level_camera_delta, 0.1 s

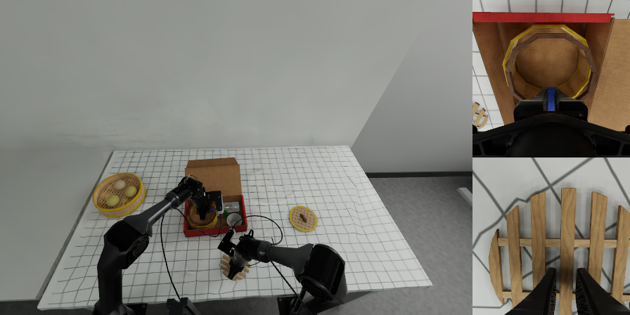R 19 892 257, -12 99 7, 50 0 87, 14. L -112 827 457, 17 98 12, -12 -10 99, 9. Camera 910, 1 73 68, 100 -2 0

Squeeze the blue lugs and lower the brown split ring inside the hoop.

R497509501501501500499 L501529503498500502491
